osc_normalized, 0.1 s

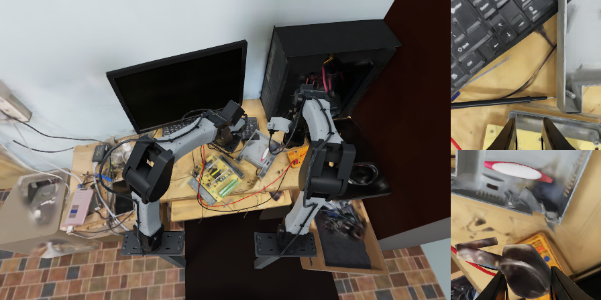R 342 -255 134, 4 6 -100, 97 -26 3, 32. L 351 -29 107, 32 -19 -93, -56 -83 -2, 21. Camera -145 -8 893, 51 -1 -86, 1 -100 2

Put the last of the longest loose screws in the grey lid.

[0.014, 0.038, -0.001, 0.000, -0.007, 0.000, 0.49, -0.006, 0.062, 0.005, 0.004, 0.003, -0.026, 0.57]
